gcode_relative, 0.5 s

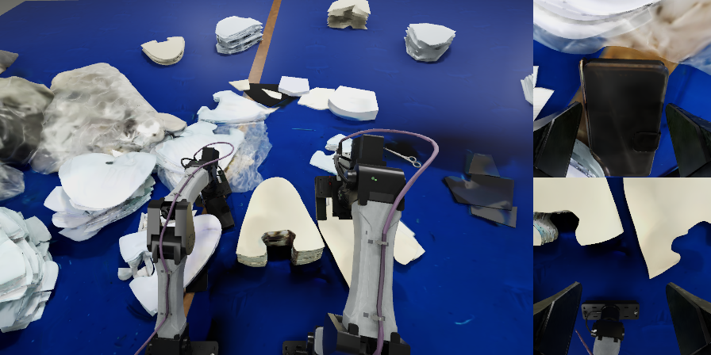R 274 -233 313, 45 -1 -89, 0 -100 0, 87. L 506 161 33, 33 14 -93, 41 -91 1, 86. Camera -49 -56 873, 62 1 -78, 0 -100 -1

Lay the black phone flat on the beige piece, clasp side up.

T2 G91 G1 X-2.5 Y-0.5 Z-12.6 A0.2 B1.6 C0.0 S87.0
